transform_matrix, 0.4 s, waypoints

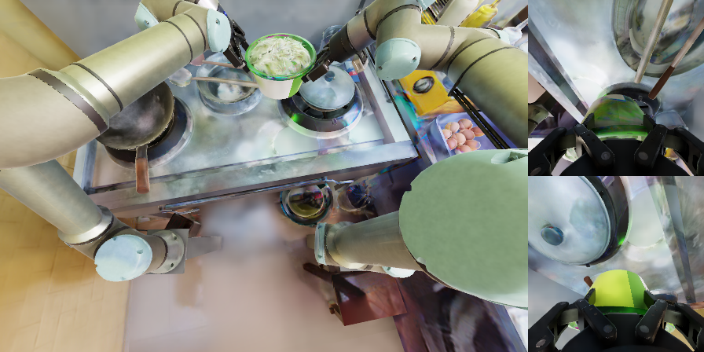R 581 -174 263, 23 53 -82, -89 46 5, 88. L 637 24 260, -7 -60 -80, 100 -4 -5, 88. Camera 54 -22 740, 31 1 -95, -2 -100 -1
right matrix: -0.401 -0.887 0.227 0.581 -0.713 0.459 0.530 -0.174 -0.575 0.051 -0.817 0.263; gripper: 0.088
left matrix: 0.000 0.998 -0.068 0.637 0.801 -0.041 -0.598 0.024 -0.599 -0.055 -0.799 0.260; gripper: 0.088

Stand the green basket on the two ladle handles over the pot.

right matrix: -0.389 -0.898 0.206 0.623 -0.724 0.436 0.535 -0.114 -0.570 0.058 -0.819 0.261
left matrix: -0.024 0.998 -0.063 0.674 0.801 -0.019 -0.598 0.083 -0.598 -0.065 -0.799 0.259
